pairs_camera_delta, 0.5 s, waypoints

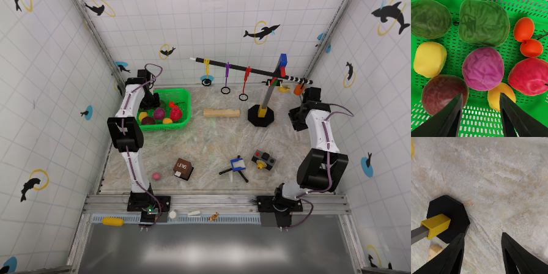R 425 -73 921, 15 10 98, 30 94 -14, 37. L -278 -160 1042, 3 25 97, 97 -23 3, 36. Camera 945, -4 -50 -87

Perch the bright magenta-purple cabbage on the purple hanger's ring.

R: position x=+0 y=+0 z=+0 rotation rx=+0.0 ry=+0.0 rz=+0.0 grip=-1 | L: position x=+5 y=+14 z=+31 rotation rx=+0.0 ry=+3.0 rz=+11.9 grip=+51
